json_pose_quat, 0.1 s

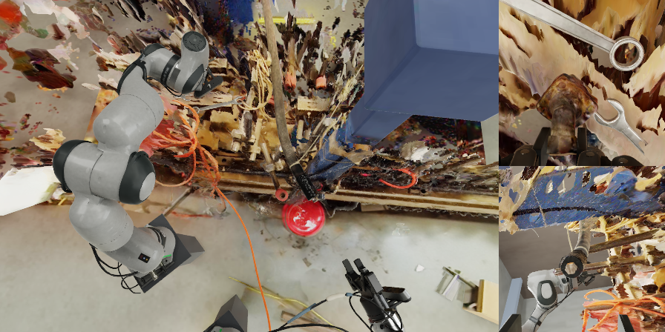R 529 -242 1153, 21 98 0, -17 4 -99, 76. L 525 643 1103, -1 26 -96, -100 1 1, 25. Camera 297 -1 2101, 18 22 -96, 78 -62 0
{"right": {"position": [0.529, -0.242, 1.153], "rotation": [0.708, -0.693, 0.135, -0.015], "gripper": 0.076}, "left": {"position": [0.525, 0.643, 1.103], "rotation": [0.090, -0.698, 0.703, 0.098], "gripper": 0.025}}

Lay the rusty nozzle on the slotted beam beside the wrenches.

{"right": {"gripper": 0.075}, "left": {"position": [0.524, 0.644, 1.085], "rotation": [0.090, -0.700, 0.702, 0.098], "gripper": 0.000}}
